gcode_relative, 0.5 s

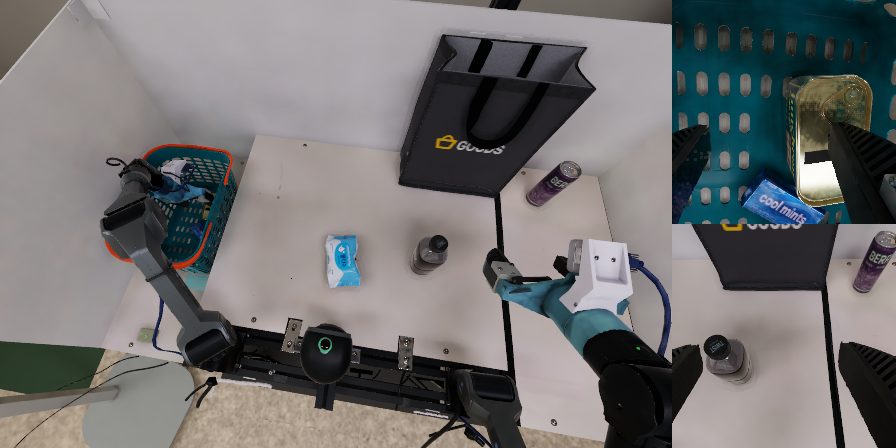R 204 -276 463, 76 4 -65, 4 -100 -2, 94. L 405 540 61, 20 -18 -96, 8 -98 19, 79. Camera 1 15 947, 41 7 -91, 16 -99 0

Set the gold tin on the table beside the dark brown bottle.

T2 G91 G1 X-5.4 Y-19.8 Z24.1 A-2.6 B-2.0 C0.3 S77.6
